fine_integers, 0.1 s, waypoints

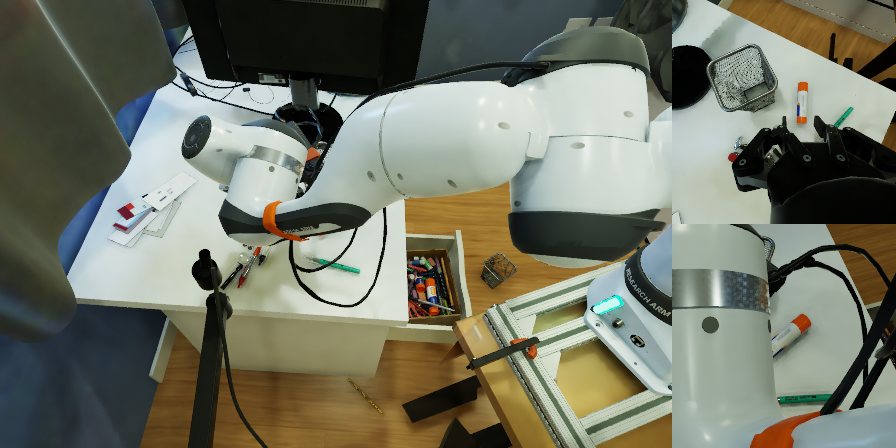R 401 487 89, 11 -51 -86, -99 -15 -4, 53. Camera -115 606 800, 54 -18 -83, -32 -95 0
40077,48695,8910,20775,-18031,6138,5266

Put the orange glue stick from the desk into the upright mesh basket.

38833,49069,6940,20173,-18508,5326,5237
